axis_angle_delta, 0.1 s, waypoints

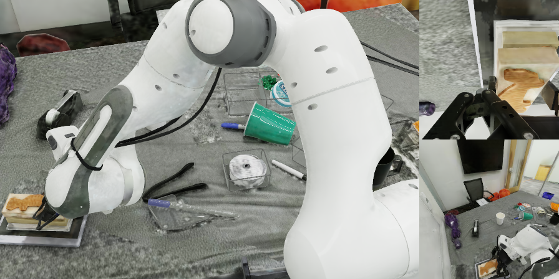R 440 498 53, 19 56 -80, -95 31 0, 52. Camera -289 294 924, 69 -17 -71, -24 -97 0

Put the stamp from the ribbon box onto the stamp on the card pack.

position: 0.0 0.0 0.0; gripper: 1.2
